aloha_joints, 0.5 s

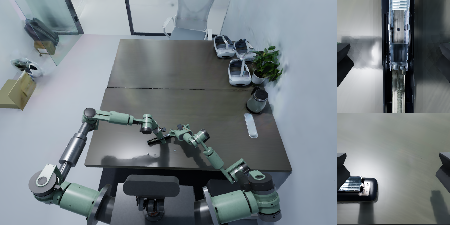R joints 128 -88 -112 -97 10 82 18, 548 -93 58, 67 26 -70, 42 -90 7, 75. L joints 6 82 8 -79 -80 56 -24, 488 13 19, 11 -23 -97, -91 -42 0, 75. Camera -124 -50 1249, 56 2 -83, 4 -100 1
[0.104, 1.432, 0.140, -1.386, -1.398, 0.974, -0.412, 1.00, 2.241, -1.528, -1.951, -1.691, 0.166, 1.426, 0.319, 1.00]

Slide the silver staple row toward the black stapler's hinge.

[0.104, 1.432, 0.140, -1.386, -1.395, 0.974, -0.423, 0.73, 2.232, -1.530, -1.955, -1.691, 0.159, 1.416, 0.323, 1.00]
